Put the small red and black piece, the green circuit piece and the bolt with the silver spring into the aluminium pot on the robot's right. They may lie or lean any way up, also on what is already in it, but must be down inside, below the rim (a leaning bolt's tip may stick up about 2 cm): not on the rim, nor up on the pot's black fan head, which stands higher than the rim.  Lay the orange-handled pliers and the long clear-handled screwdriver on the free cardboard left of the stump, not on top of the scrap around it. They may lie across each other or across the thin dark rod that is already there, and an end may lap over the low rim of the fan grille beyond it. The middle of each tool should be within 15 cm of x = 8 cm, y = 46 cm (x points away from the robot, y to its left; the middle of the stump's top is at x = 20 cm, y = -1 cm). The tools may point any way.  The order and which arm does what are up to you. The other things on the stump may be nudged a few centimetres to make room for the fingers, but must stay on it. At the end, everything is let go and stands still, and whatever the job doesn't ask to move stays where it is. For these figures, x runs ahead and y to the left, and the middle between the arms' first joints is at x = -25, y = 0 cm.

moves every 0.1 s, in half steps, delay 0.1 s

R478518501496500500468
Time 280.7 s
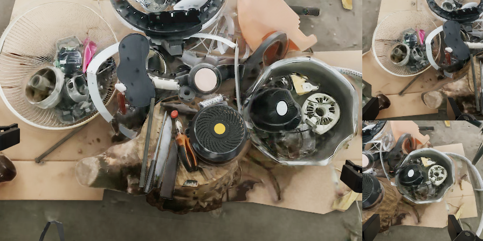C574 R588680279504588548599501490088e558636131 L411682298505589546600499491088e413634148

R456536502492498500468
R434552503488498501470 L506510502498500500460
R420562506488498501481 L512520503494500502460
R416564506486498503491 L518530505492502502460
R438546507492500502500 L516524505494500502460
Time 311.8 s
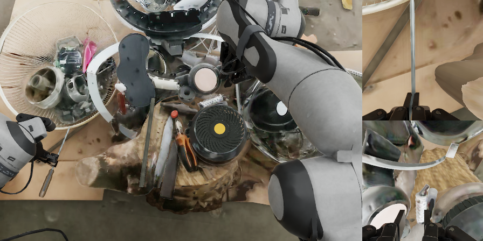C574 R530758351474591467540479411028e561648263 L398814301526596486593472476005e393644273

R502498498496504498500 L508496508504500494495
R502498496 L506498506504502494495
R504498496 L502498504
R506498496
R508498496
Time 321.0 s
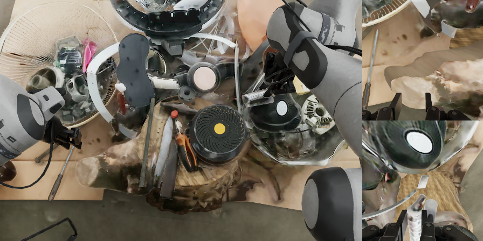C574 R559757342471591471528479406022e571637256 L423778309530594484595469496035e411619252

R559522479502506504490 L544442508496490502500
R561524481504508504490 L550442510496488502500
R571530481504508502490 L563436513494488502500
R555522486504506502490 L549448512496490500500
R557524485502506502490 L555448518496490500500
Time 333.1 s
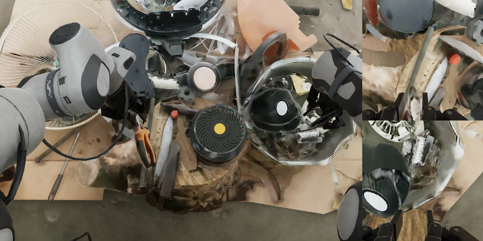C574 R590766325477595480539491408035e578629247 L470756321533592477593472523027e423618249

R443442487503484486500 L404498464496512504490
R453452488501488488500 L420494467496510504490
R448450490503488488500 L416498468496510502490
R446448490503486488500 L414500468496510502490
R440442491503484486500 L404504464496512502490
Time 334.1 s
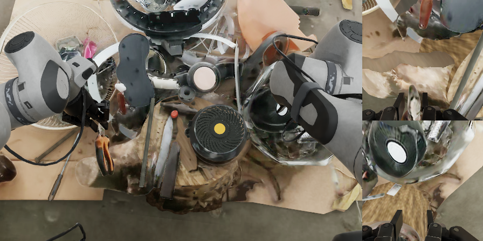C574 R567750323487598483557493418035e569618234 L443762317530592476595473514027e417617248

R442464497503486488500 L423510471494508502490
R438466499503486488500 L421516471494510502490
R428466501503484486500 L415522472494512502490
R444472500503488488500 L431518475494510502490
R438476503503488488500 L429524477494510502490
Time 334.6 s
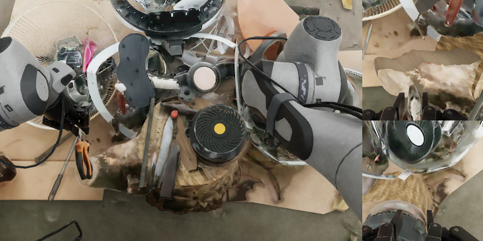C574 R554744323493599485565493425035e565616230 L430765315529592474596473510027e414617249

R436478505503486488500 L425528477496510502490
R424480509505484488500 L417532480496512502490
R440482511503488488500 L431526485496510502490
R435486517505488488500 L429530487496508502490
R433488523505488488500 L428536491498510502490
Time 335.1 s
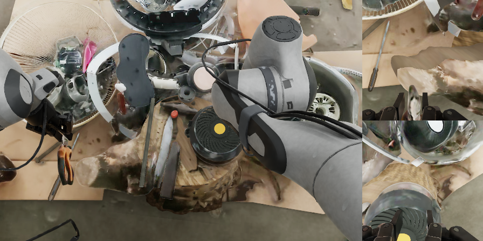C574 R540741322498599487573492432035e561615228 L417771312527592472596473506027e410620252

R421492528505486488500 L418542494498510502490
R437494529506490490500 L432534495498510502490
R431500531506488490500 L430536495496510502490
R427504533505488488500 L430540497496510502490
R418504538505486488500 L422546497498512502490
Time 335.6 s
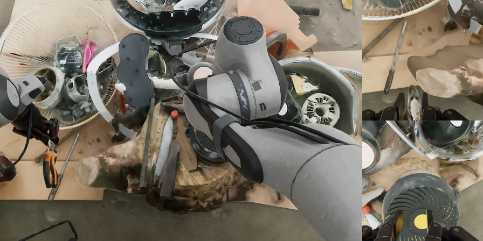C574 R527740323503599490579492439035e557616229 L406778311526592471596474502027e407623257

R431504535506490490500 L436538497498508500490
R427504535506488490500 L436542495496508500490
R425504535505488488500 L434546495496510500490
R414504538505486488500 L428552495496512502490
R429504533503490488500 L442542497496510502490
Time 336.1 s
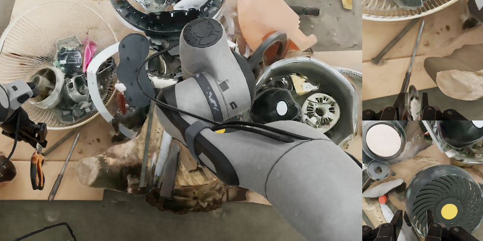C574 R513740325507600494584491447035e553618232 L395785310525592470596473498027e402628262

R427508531503488488500 L450546496496508502490
R425510533503486486500 L456550498498506500490
R415510534505484486500 L454556498498506500490
R433510529503488488500 L462544498498506500490
R449534526501492488500 L470550497496504500490
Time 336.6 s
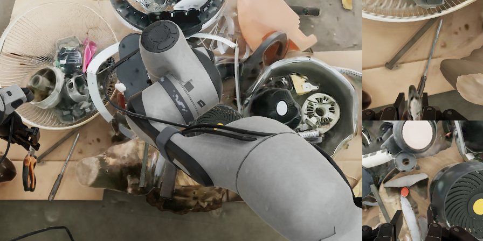C574 R498741328510599499589490456035e548622236 L387795310523592470596474495027e398635268

R467552523502496490500 L478550497
R477562523502498490500 L482552499
R477562523502500492500 L486548499
R483554525504500494500 L488544499
R489544525504502494500 L490536500
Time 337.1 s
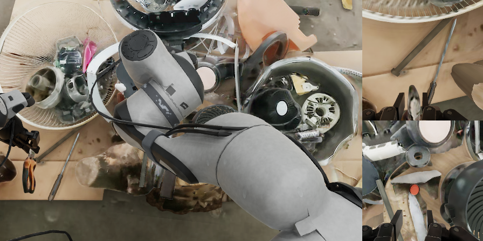C574 R492749327513599499591487461035e544626240 L384804309523592469596474494027e396642273

R495536524506502494500 L492530500
R497528524506504494500 L494524500
R499526522506504494500 L496520500
R499524522506502496500 L498518500
R501524522506502496500 L500516500
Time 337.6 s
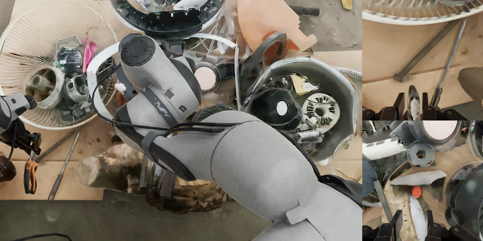C574 R491755328513599499591487461035e542629243 L383809309522592468597475494027e395646276

R503524520504502494500 L500516500
R505520518504502494500 L500512500
R503514520504502494500 L502506500
R501510520506502494500
R501506522506502494500
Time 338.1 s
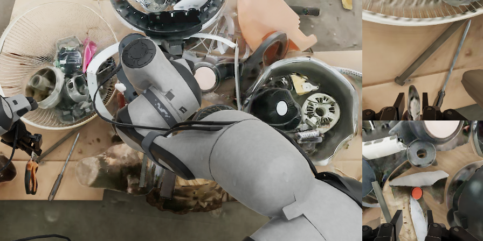C574 R491757328513599498591487461035e542630244 L382812309522592468597475494027e395648277

R501506522506502496500
R501506520506504496500
R501506520506504494500
R503506518504504494500
R503506518504502494500
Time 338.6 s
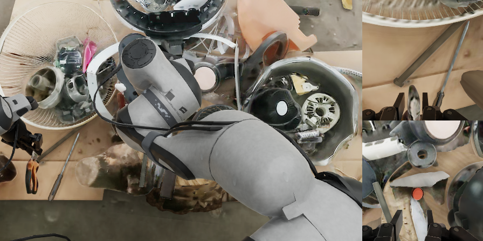C574 R491757328513599499591487461035e542630244 L383812309522592468596474493027e394648277

R503506518504502494500
R503506518504502494500
R503506518504502494500
R503506518504502494500
R501506518504502496500
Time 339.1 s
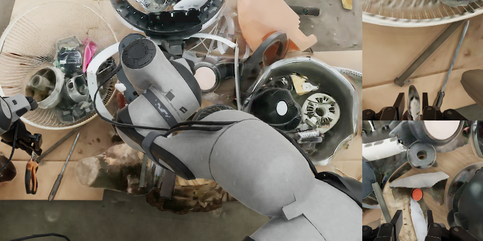C574 R492757328514599499591487461035e542630244 L383812309523592468596474493027e393648276

R497506514
R496504508
R498500506
R498498504
R500498504
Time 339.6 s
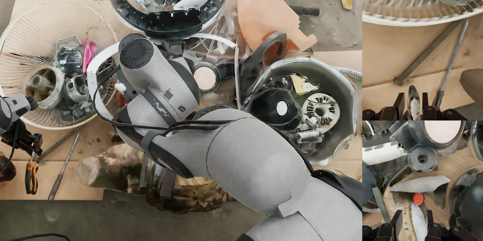C574 R492758330515599500591486460035e541631245 L383812309523592468596474493027e393648276

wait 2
R504516502 L498512500
R506534502 L498524500
R508546502 L498534500
R510554502 L498540502
R510550500 L498540504
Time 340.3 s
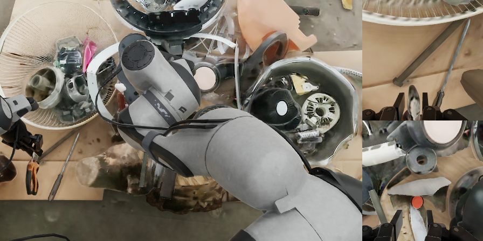C574 R493762330516599500590486460035e540632246 L383814309523592467596473494027e393650277

R508542500 L498538506
R506532500 L496534508
R504524498 L496532508
R502518498 L496528508
R502516498 L498528508
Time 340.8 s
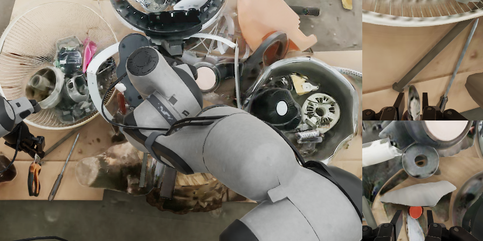C574 R494769330516599500590486460035e539636249 L383818308523591466596473494027e392654279

R502514498 L498526508
R504514498 L498524508
R504514498 L498522510506500502490
R502514498 L498522510506500502490
R502512498 L498522510
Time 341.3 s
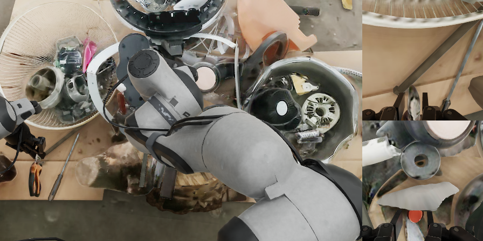C574 R494772330516599500590486460035e539637250 L383820308523591466596473494027e392656280

R502510498 L498520508
R502508498 L500518508
R502508498 L500516508
R502506498 L500514508
R502504498 L498512508
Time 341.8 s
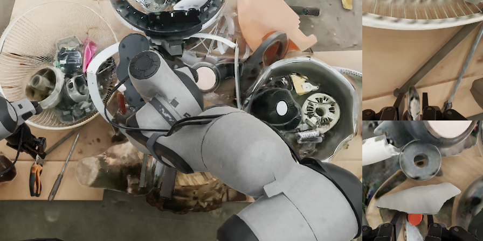C574 R495774330516599500590486460035e539638250 L383822308523591466596474494027e392657280

L500510506
L500506504
L500506504
L500506504
L500506504
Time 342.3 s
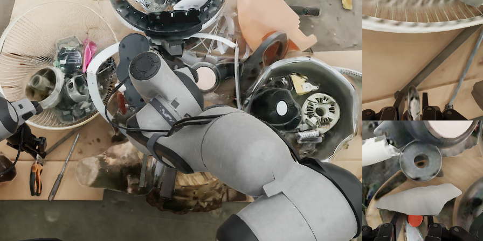C574 R495774331515599500590486460035e539638250 L383822309523592467596474494027e392657280

L500506504
L500506504
R500496498 L500506504
R500496498 L500506504
R500496500 L500506504
R502496500 L500506504
R502496500 L500506504
R502496500 L500506504
R502496500500500500464 L500506504502502500518
R502496500500500500464 L500506504502502500518
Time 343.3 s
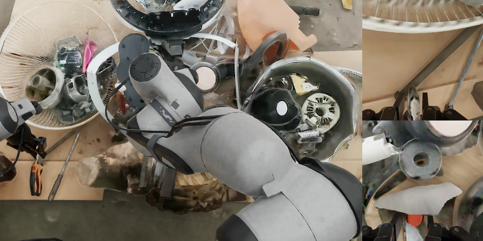C574 R495775330515599501590486460034e539638250 L383822309523592467596474494027e391657280

R502496500500500500467 L500506504502502500518
R502498498500500500477 L502504498500502500512
R502500498500500498479 L500500496
R500500498500500498479 L498498496
R500500498500500500479 L498496498
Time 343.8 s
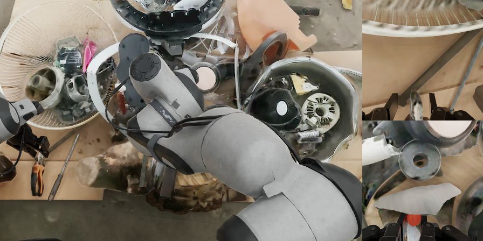C574 R495774330515599501590486460021e539637250 L383824309522592468596474493045e391658280

L498496498
L498496496
L500496496
L500496496
L500496496
R496474500 L496464498
R492450500 L494434502
R488422499 L494386496
R486406495 L495342486
R487426489 L497360474
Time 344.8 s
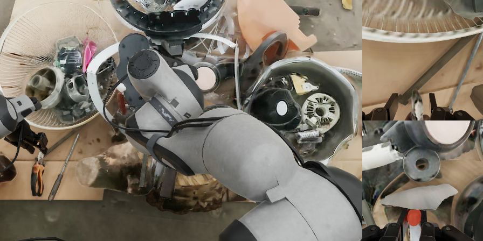C574 R494768332515599503590487459021e539635248 L382819313522593470596475493045e392654279

R483412487494500500490 L500348454
R479398487492500500490 L505342440494500500500
R501384484492498500490 L507346434494500500500
R525372485492496500490 L509350434494500500500
R555406480490494502490 L510388444494500500500
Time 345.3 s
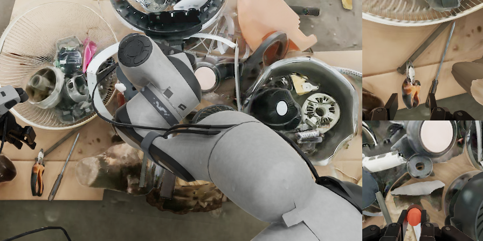C574 R493750332517599504590486459021e542628241 L381795311523593470596474492045e395637269

R579442474490492502490 L510426452494500500500
R595478468490492502490 L510458460492500500500
R573498469490492502490 L508478464492500500500
R569502471492492504490 L507484468492500500500
R567502473494490506490 L505484472492500502500
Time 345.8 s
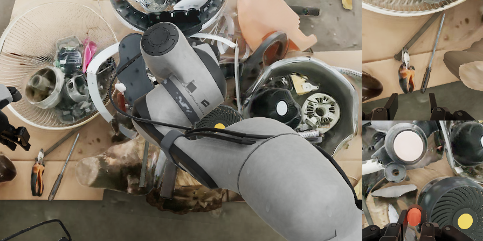C574 R507740329518598502591484461021e549620234 L382786308523593471596474492045e397629262

R579500474494490506490 L505482476492500502500
R561498479496492506490 L503482476494500502500
R565496479496492506490 L505482478494500502500
R567496479496492506490 L505482478494500502500
R579496476496490506490 L503482478494500502500
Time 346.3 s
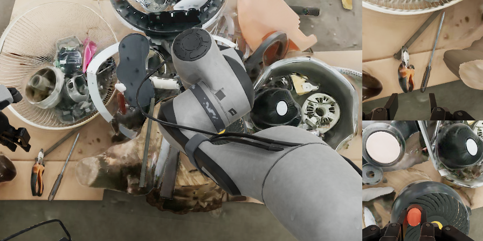C574 R521741326518598501592484465021e553617230 L382786307523593470596474492045e397629262

R559496481496492506490 L503482478494500502500
R563496481496492506490 L503482478494498502500
R565498481498492506490 L503482478494498502500
R577498481498490506490 L503482478494498502500
R559498483498492506490 L503482478494498502500
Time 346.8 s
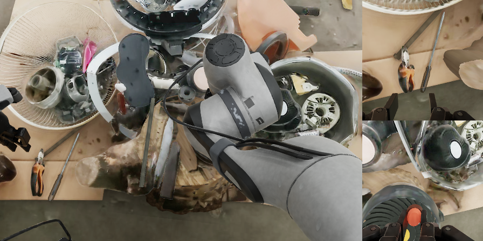C574 R535741323518598500593483468021e557614225 L382786307523593470596474492045e397629262

R563502483498492506490 L503482478494500500500
R567506485498490506490 L505482480494500500500
R577512485496490506490 L505484486
R560508489496492506490 L503486488
R560516489498492506490 L504488490
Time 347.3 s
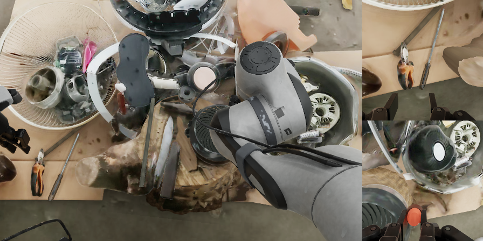C574 R550742320517599500594484471021e561612222 L382785306523592469596474493045e397628261

R562522491498490506490 L502490490
R572530489498490506490 L502490490
R556524492498492504490 L502490490
R556532496498492504490 L502490490
R556540498498490504490 L502490492
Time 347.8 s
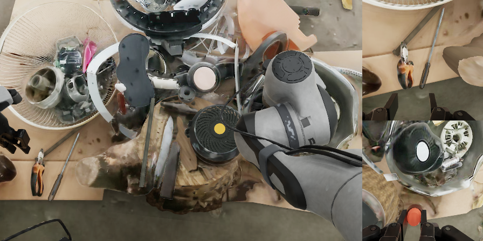C574 R563747317516599499595484474021e564612221 L382785305523592469596474493045e397628261

R566550499498488504490 L502490492
R554544502498490502490 L502490494
R554554506498490502490 L502492494
R554562508498490502490 L502494494
R560572507498488500490 L502494496
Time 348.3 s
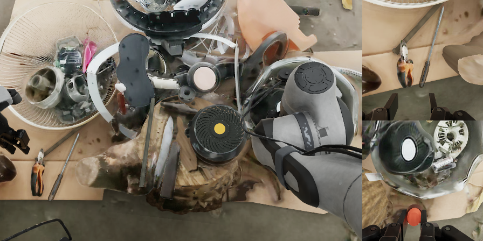C574 R573754314514599499596486477021e566613224 L382784305523592468596474493045e398628260

R550560510498490500490 L502496498
R552564510498490500490
R553566512498490500490
R561576511498488500490
R551562512498490500490
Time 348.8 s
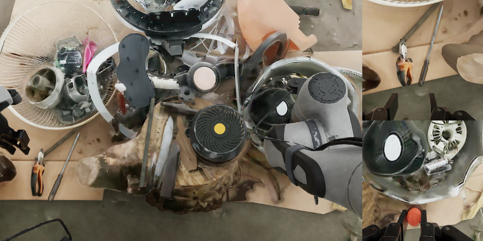C574 R582764313514599499597486480021e568616231 L382784304523592468596474493045e398627260

R553568512498490500490
R555570514498490500490
R563578515498488500490
R551564518498490500490
R551572518498490500490
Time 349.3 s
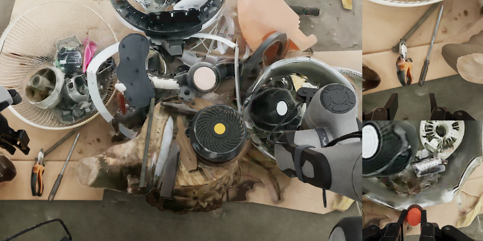C574 R591775311514599498598486484021e571621239 L382784304523592468596474493045e398627260

R549580520498488500490
R549582520498488500490
R547594520500490500490
R543604520500492500490
R533590521500494500490
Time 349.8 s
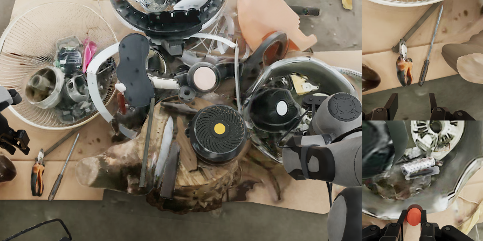C574 R599787311514599498598486487021e575628247 L382784304523592468596474493045e398627260

R523592523
R515586525
R511582526
R511568524
R511560522
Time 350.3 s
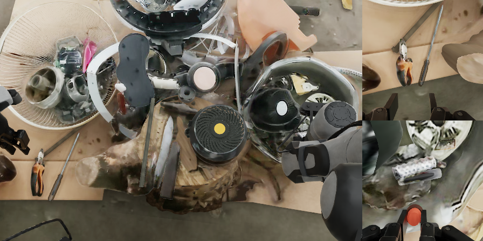C574 R601800311513599498598486488021e577638256 L382784304523592468596474493045e398627260

R511554520
R509548520
R507542520
R507540518
R507538518
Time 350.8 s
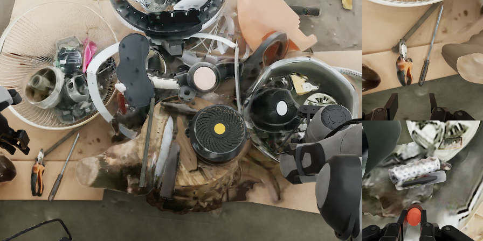C574 R601807311513599498598486488021e577643260 L382784304523592468596474493045e398627260

R507538518
R507538518
R507536518
R505530516
R505524516
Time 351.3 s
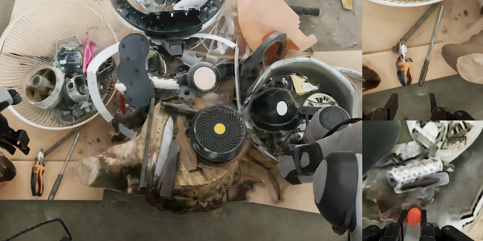C574 R601810311513599498598486489021e577646261 L382784304523592468596474493045e398627260

R505520516
R505518516
R505516516
R505516514
R502514508
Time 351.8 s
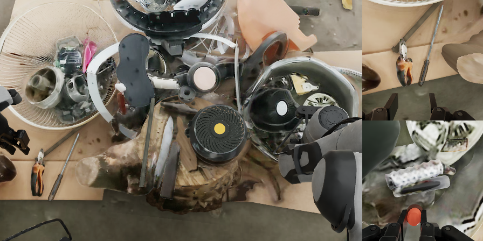C574 R602812312514599499598486489021e578647262 L382784304523592468596474493045e398627260

R502510506
R500506504
R500504504
R500504504
R500504504
R500504502
R500504502
R500504502
R500504502
R500504502
R500504502
R500504502
hold
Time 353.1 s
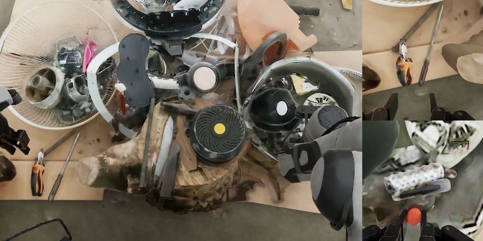C574 R602813313514599499598486489021e578649263 L382784304523592468596474493045e398627260

hold
hold
hold
hold
R500498500500500500515
R500498500500500500515
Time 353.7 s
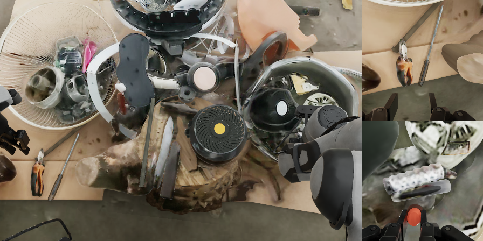C574 R602813313514599499598486489021e578649263 L382784304523592468596474493045e398627260

R500498500500500500515
R500498500500500500508
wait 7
R498476498
R498454498
R496418496
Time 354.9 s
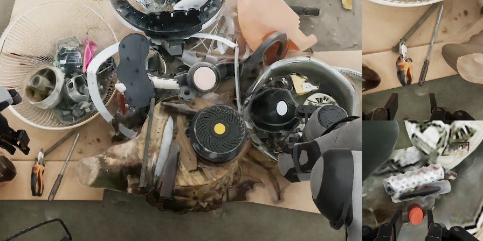C574 R602813314514599499598486489036e578648263 L382784304523592468596474493045e398627260

R495388486
R495366468
R492356454
R492370444
R491388442494498502500
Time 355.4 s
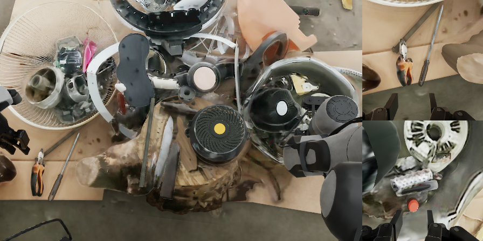C574 R602796315515599501598486488036e577636255 L382784304523592468596474493045e398627260

R494424448494498502500
R494456458
R495478468
R493492474
R495496480
